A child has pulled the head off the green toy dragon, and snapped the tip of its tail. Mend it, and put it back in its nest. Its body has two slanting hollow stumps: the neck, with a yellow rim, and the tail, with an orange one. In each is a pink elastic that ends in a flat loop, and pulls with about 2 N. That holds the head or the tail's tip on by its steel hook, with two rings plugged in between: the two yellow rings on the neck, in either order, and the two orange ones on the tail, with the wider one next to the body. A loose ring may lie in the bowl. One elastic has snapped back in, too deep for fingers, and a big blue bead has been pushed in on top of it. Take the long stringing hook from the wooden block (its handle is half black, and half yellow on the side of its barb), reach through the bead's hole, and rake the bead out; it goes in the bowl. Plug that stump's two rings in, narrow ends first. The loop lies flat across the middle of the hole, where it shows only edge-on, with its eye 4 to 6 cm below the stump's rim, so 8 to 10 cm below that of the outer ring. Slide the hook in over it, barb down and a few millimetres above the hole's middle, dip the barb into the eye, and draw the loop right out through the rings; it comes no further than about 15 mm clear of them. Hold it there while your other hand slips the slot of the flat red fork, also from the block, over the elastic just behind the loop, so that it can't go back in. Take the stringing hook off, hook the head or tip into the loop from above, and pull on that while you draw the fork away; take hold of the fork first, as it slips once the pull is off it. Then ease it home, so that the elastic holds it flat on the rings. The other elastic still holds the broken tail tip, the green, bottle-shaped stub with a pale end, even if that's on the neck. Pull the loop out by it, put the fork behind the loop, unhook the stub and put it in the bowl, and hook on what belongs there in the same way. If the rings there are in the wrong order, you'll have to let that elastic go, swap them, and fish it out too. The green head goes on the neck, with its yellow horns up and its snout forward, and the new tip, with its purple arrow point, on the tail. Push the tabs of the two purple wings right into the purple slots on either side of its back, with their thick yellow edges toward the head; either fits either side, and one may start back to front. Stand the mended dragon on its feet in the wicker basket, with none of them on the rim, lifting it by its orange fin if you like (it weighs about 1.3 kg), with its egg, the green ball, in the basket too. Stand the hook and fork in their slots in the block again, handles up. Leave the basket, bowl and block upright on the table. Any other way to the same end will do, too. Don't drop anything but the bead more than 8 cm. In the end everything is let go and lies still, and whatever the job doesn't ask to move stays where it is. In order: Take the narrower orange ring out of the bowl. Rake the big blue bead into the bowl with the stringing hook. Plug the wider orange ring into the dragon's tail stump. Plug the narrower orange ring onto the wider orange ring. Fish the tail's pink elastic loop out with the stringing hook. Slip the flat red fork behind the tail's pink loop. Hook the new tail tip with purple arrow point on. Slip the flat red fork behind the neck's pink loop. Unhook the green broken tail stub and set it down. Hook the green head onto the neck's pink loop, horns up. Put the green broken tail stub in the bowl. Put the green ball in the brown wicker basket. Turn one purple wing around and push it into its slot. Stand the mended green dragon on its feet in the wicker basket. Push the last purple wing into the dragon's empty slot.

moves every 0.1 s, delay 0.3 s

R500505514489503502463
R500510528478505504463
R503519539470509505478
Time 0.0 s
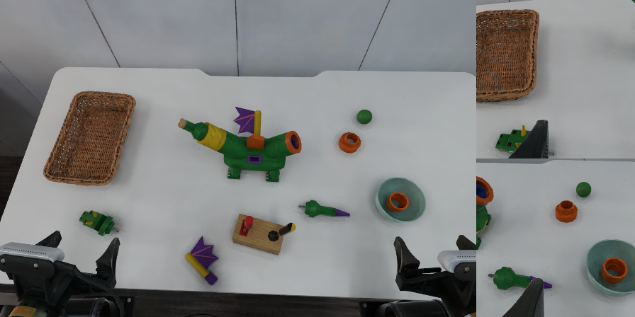C564 R576643281497553585600499504100 L429642282509554584599500489099

R506524543469512506495
R511533543470515507500
R514539542470517507500
R519545540472518507500
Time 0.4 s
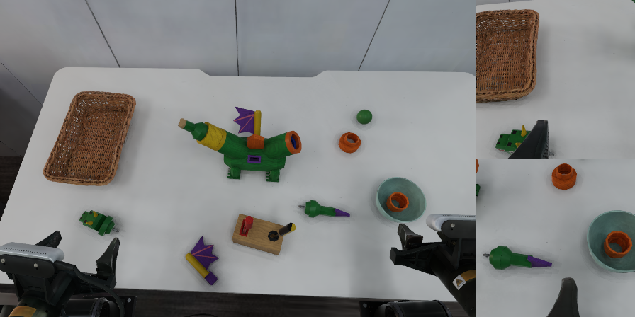C564 R576648289500574567600502498064 L429642282509554584599500489099

R523550539472520508500
R528554538475520507500
R530557539477521507500
R530559538481519507500
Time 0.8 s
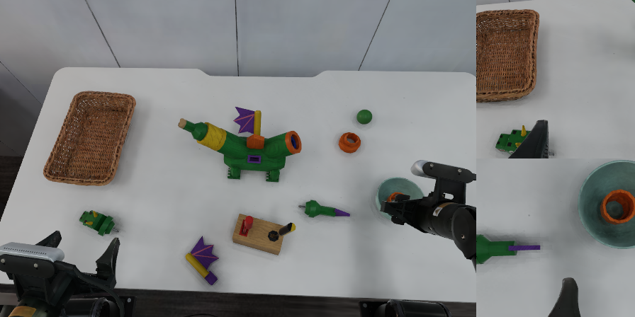C564 R582664305503595530597504476063 L429642282509554584599500489099

R531559537484518506500
R522549526490513504500
R514539515495508502500
R506522507498504501500
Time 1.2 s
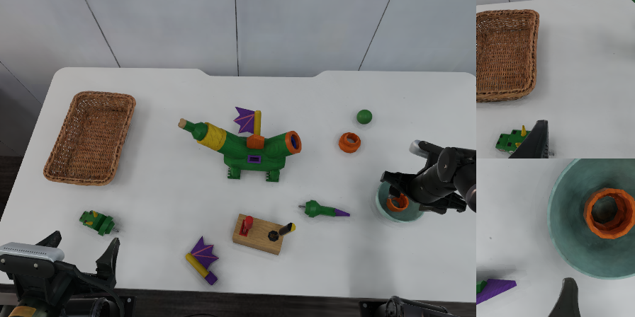C564 R590682316500600505590502457063 L429642282509554584599500489099

R504510505
R503503504
R503501503
R503501502
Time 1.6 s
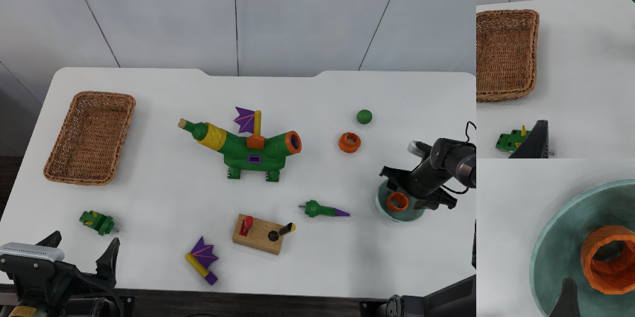C564 R594694321497600497587501451063 L429642282509554584599500489099

R503501502
R502501502
hold
hold
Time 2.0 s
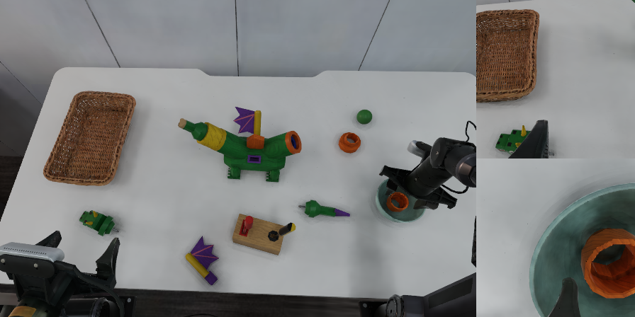C564 R595695321497600497586501450063 L429642282509554584599500489099

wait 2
R500508500501500499500
R501517500
R500523499
R500525497500500499500
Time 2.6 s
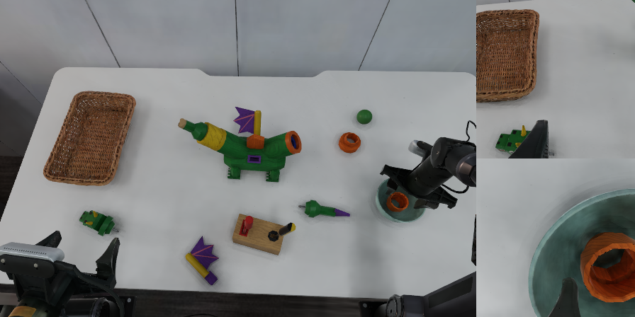C564 R595695322497600498586501449063 L429642282509554584599500489099

R500519496
R500513497
R500506497
R500503496
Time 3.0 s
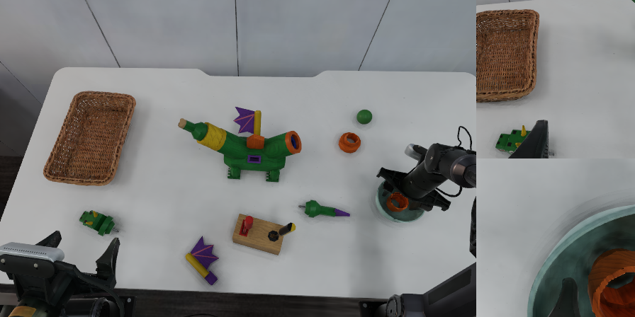C564 R595702323497600500585502448063 L429642282509554584599500489099

R499502495
R499502495
R499502495
R499501497
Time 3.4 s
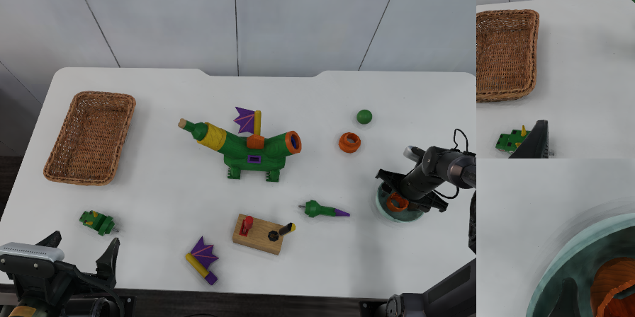C564 R595704323498600500585502447063 L429642282509554584599500489099

hold
hold
R500500499500499500460
R500500500500500500460
